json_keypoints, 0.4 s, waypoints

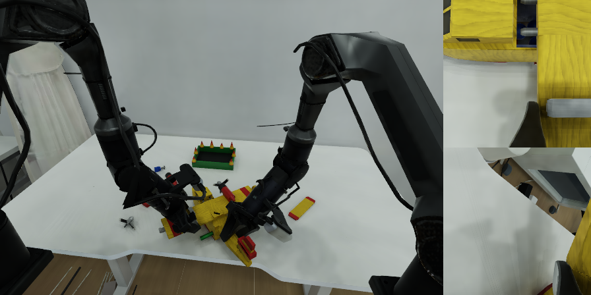R 180 -40 43, -40 58 -71, -41 58 71, 30. L 207 62 65, 29 -40 -87, -81 -59 0, 60. Camera -175 -57 511, 85 9 -52, 11 -99 0
{"right": {"points": [228.4, -109.3, 127.6, 190.3, -54.0, 25.0, 169.9, -25.1, 60.3]}, "left": {"points": [172.1, 109.2, 169.3, 174.2, 38.2, 64.7, 239.0, 85.0, 64.7]}}

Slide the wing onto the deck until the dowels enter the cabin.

{"right": {"points": [229.8, -109.0, 127.4, 184.9, -45.3, 35.6, 176.6, -33.9, 49.8]}, "left": {"points": [177.0, 110.0, 166.2, 195.1, 51.2, 61.3, 227.1, 74.1, 61.4]}}
